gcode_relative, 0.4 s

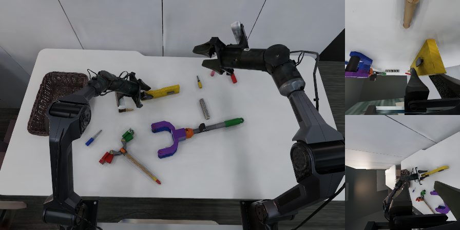R 445 -98 344, 42 78 -46, -3 -50 -87, 66. L 482 94 47, 17 -69 -70, 97 25 0, 36. Camera -9 15 903, 41 -3 -91, -1 -100 3

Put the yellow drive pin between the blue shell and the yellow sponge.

T1 G91 G1 X6.4 Y-3.1 Z-17.2 A-4.2 B-0.1 C0.3 S37.2
T2 G91 G1 X-1.5 Y6.3 Z5.1 A0.1 B-0.1 C0.0 S36.3
